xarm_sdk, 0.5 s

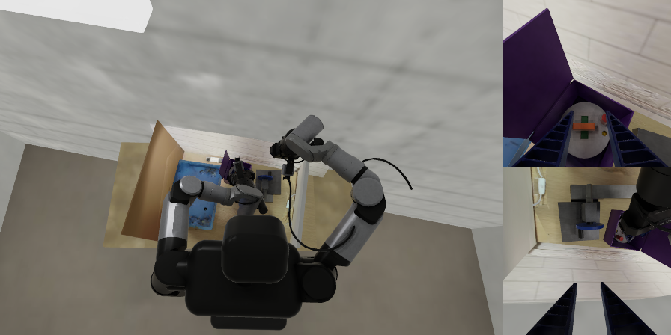R 447 -125 295, 0 17 -99, 1 99 17, 32. L 449 50 115, 75 22 -62, 28 -96 0, 43. Camera 66 -12 1362, 30 0 -95, 2 -100 1
right.set_servo_cartesian([447.5, -124.7, 295.3, 170.2, 0.0, 179.3])
right.set_gripper_position(259)
left.set_servo_cartesian([449.0, 49.6, 114.9, -179.7, -51.4, 16.1])
left.set_gripper_position(355)

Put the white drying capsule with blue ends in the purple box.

right.set_servo_cartesian([447.5, -124.7, 295.3, 170.1, 0.0, 179.3])
right.set_gripper_position(260)
left.set_servo_cartesian([406.9, 13.3, 126.7, -175.9, -40.9, -3.5])
left.set_gripper_position(298)
